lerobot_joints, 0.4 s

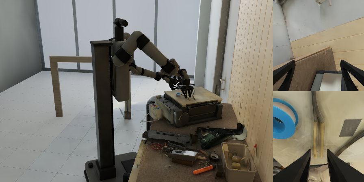R joints -46 19 -67 -85 -45 56 -83, 534 -92 176, 5 -25 -97, 100 4 5, 31. L joints -14 22 -14 -67 92 2 4, 674 266 138, 91 -5 -42, 35 -45 82, 88. Torso joints 601. Base. Camera -489 -1719 906, 33 88 -34, 94 -35 0
{"right_j1.pos": -46.1, "right_j2.pos": 18.8, "right_j3.pos": -66.7, "right_j4.pos": -84.8, "right_j5.pos": -45.2, "right_j6.pos": 56.0, "right_j7.pos": -83.2, "right_grip.pos": 34, "left_j1.pos": -14.2, "left_j2.pos": 21.6, "left_j3.pos": -14.0, "left_j4.pos": -66.5, "left_j5.pos": 92.0, "left_j6.pos": 2.4, "left_j7.pos": 4.1, "left_grip.pos": 98, "t1.pos": 600.6, "forward.pos": 0.0, "left.pos": 0.0, "turn_left.pos": 0.0}

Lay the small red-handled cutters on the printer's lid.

{"right_j1.pos": -47.0, "right_j2.pos": 19.3, "right_j3.pos": -67.1, "right_j4.pos": -86.3, "right_j5.pos": -45.0, "right_j6.pos": 56.7, "right_j7.pos": -84.2, "right_grip.pos": 36, "left_j1.pos": -14.2, "left_j2.pos": 21.6, "left_j3.pos": -14.0, "left_j4.pos": -66.5, "left_j5.pos": 92.0, "left_j6.pos": 2.4, "left_j7.pos": 4.1, "left_grip.pos": 98, "t1.pos": 600.6, "forward.pos": 0.0, "left.pos": 0.0, "turn_left.pos": 0.0}
